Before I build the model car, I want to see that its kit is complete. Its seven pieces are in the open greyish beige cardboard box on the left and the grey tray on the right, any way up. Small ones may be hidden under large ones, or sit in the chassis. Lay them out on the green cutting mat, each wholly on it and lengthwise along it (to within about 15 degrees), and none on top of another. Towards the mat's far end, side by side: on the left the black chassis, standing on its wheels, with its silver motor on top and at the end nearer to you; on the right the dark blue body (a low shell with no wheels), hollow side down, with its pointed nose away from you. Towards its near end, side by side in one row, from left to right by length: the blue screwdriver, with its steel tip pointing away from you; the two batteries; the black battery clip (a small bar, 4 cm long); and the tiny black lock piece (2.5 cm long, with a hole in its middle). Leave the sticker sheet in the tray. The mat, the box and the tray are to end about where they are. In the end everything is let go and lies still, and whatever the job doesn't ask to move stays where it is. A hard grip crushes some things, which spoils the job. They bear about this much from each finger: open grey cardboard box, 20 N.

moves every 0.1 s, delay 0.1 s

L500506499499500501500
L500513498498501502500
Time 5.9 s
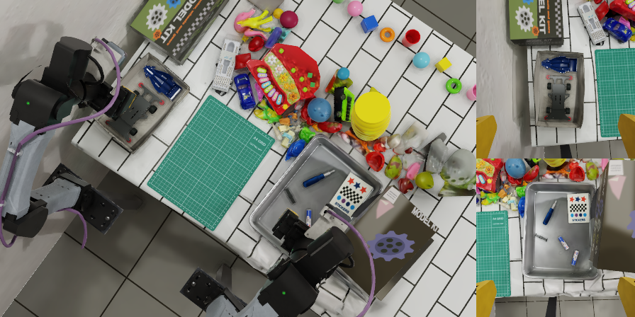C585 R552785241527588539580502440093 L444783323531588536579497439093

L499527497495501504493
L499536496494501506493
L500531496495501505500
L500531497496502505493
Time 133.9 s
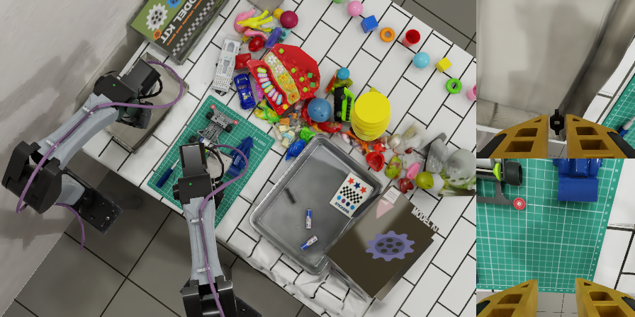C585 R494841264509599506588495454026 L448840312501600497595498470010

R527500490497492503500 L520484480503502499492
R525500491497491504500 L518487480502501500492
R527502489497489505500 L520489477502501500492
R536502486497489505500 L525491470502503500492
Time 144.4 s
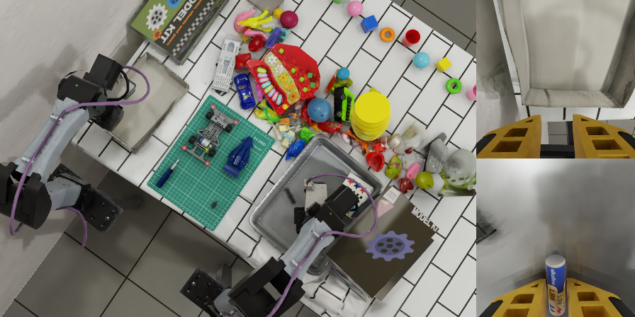C585 R560860244500600500600500496012 L431835312499600498582499443021

L501498500
L501498500
hold
hold
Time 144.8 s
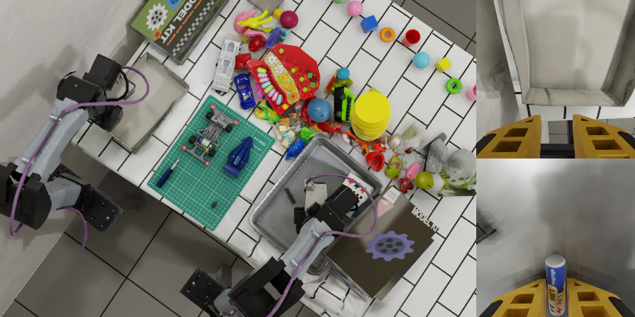C585 R560860244500600500600500496012 L431835312499600498582499442021

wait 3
R499493500
R499487500
R497472500
R495457501
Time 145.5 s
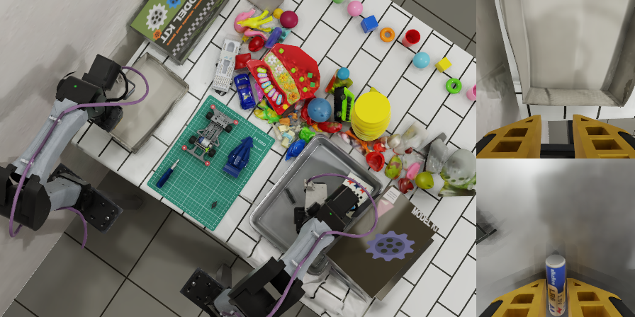C585 R560860244500600500600500496012 L431835312500600499582499442021

R486446505500503499490
R479440510502505498490
R465451512501507499490
R456464511500508500490
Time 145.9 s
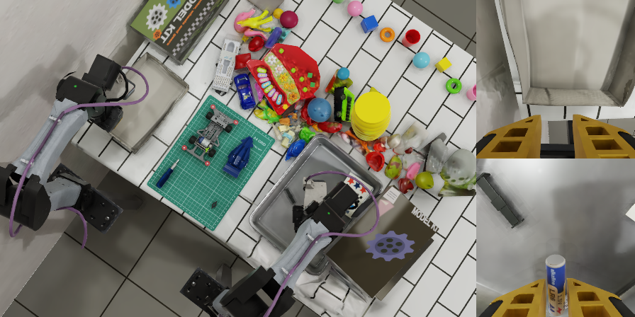C585 R557850246500600500600500494012 L431835312500600499582499442021

R457474509499510501490
R456479508499512501490
R455482506499513501490
R454484504499513501490
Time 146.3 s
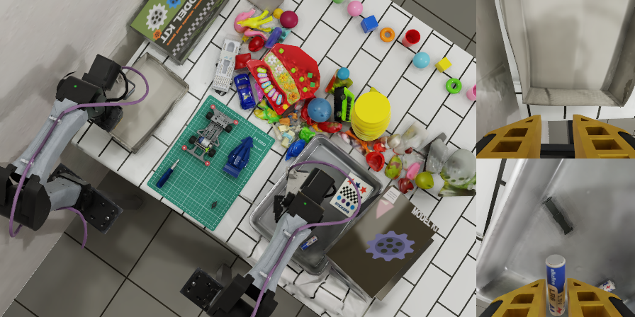C585 R544844251500600500599500488012 L431835312500600499582499442021

R454485504499513501490
R454486505500514500490
R456488505500514500490
R455490505500514500490
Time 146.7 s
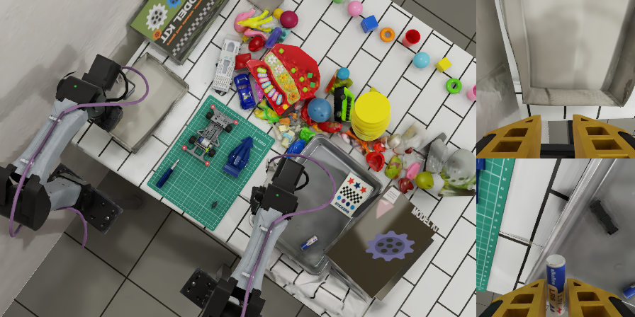C585 R530842255499600500598501481012 L431835312500600499582499442021

R456491505500515500490
R458492505500514500490
R458494506500514500490
R458496507500515500490
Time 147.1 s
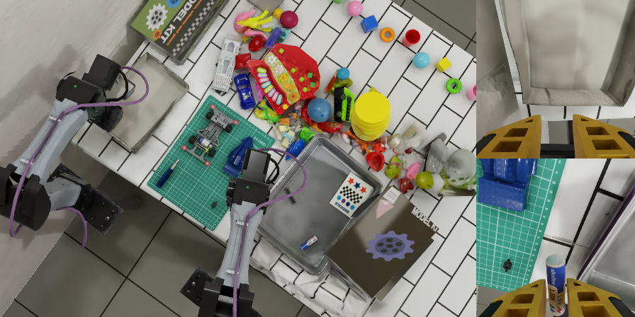C585 R518842258499600499596501473012 L431835312500600499582499442021

R459497508500515500490
R459500510500514500490
R459503512501514500490
R459504516502514500490
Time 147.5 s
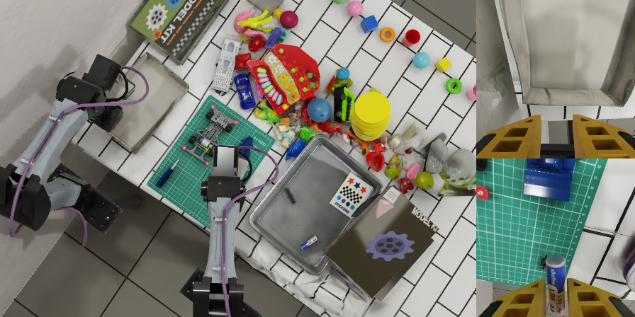C585 R502844260499600498593500463012 L431835312500600499582499442021

R458503520503514500490
R458503523504514500490
R458502526505514501490
R456503525505514501490
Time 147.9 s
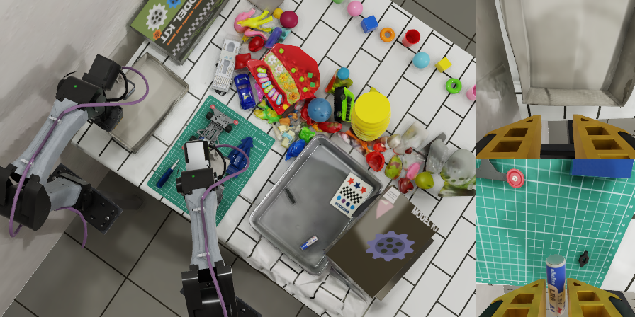C585 R490848262499600495589498455012 L431835312500600499582499442021

R458503524505514501490
R465501521505512501490
R473498518505510501490
R480496516505508502490
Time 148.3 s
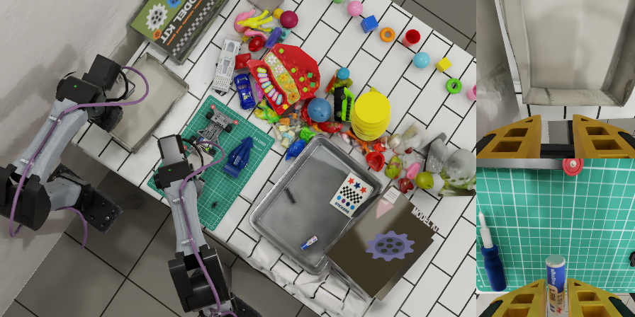C585 R479852266500600495585498448012 L431835312500600499582499442021

R485494514504505502490
R489493512504503501490
R491496511503502501490
R492500510503501501490
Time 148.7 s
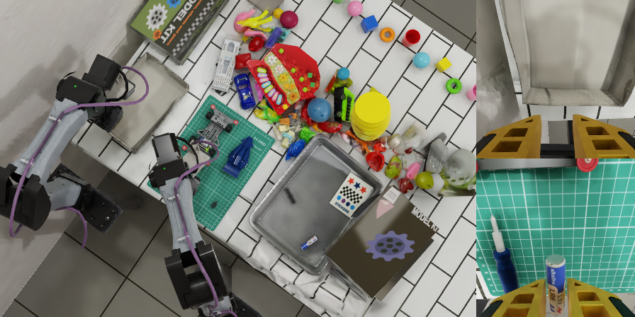C585 R476853267500600496582498442012 L431835312500600499582499442021

R492505510503501501490
R492508509503500501490
R493509507503500501490
R494508504
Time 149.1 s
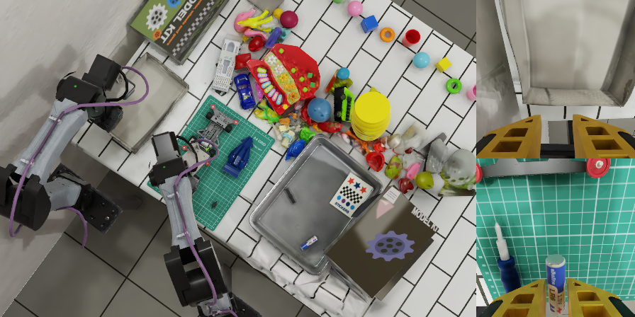C585 R476855269499600498581500442012 L431835312500600499582499442021

R495508502
R495509501
R495510501
R495508500
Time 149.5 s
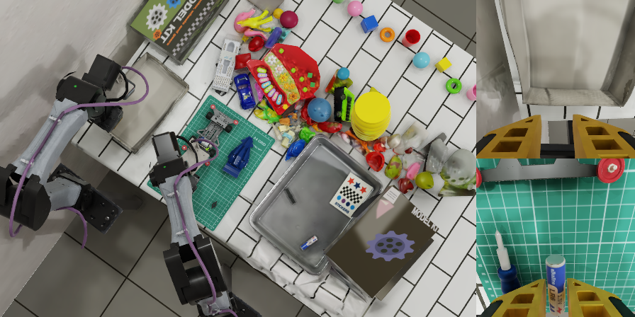C585 R475857270499600499581501442012 L431835312500600499582499442021

R495506501
R495505501
R495504500
R495503499
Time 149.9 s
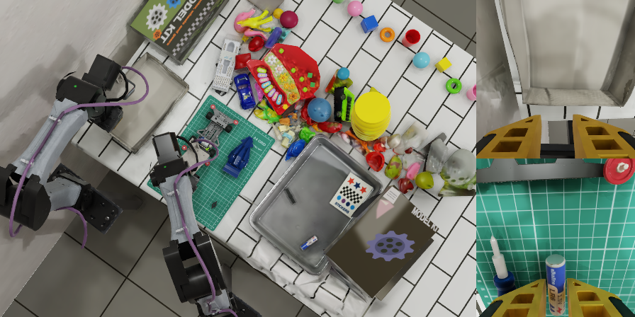C585 R475859270499600500581501442012 L431835312500600499582499442021

R495502499
R495501499
R496501499500500500514
R496501499500500500511
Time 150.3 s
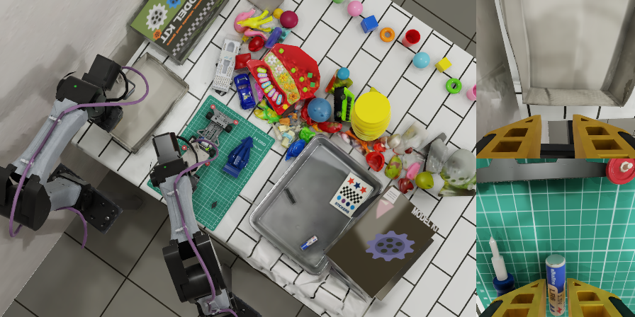C585 R475859270498600500581501442013 L431835312500600499582499442021

R497501499500500500510
R498501499
hold
hold
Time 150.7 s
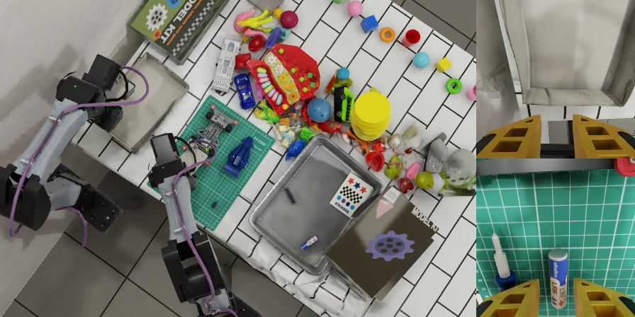C585 R474860270498600500581501442023 L431835312500600499582499442021

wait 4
R500494500
R500489500
R502475500
R505461499
R513451496500502498500
R522444494502503497500
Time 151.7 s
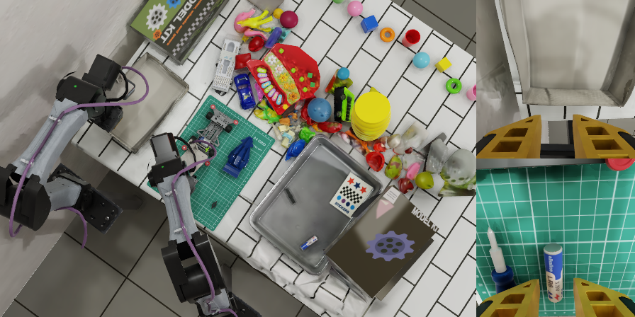C585 R474858269499600497581499442023 L431835312500600499582499442021

R533451487502504495500
R545461484501505493500
R546472483500504492500
R548481477498503491500
